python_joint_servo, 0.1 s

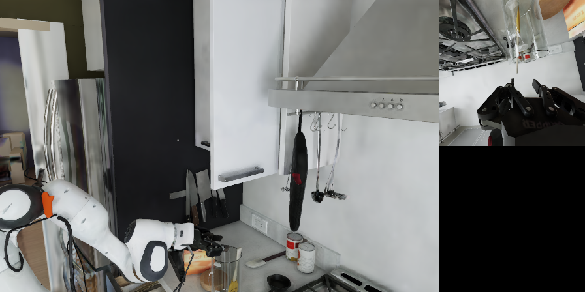R joints -58 -30 54 -157 -7 208 43, 579 -20 269, 90 -21 -37, 30 94 19, 53. Camera -115 -750 835, 67 72 -21, 73 -68 0
arm.servo_j([-1.009, -0.524, 0.946, -2.746, -0.125, 3.630, 0.746])
arm.gripper.move(0.053)

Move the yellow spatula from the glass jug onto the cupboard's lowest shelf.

arm.servo_j([-1.087, -0.498, 1.021, -2.726, -0.107, 3.655, 0.732])
arm.gripper.move(0.054)
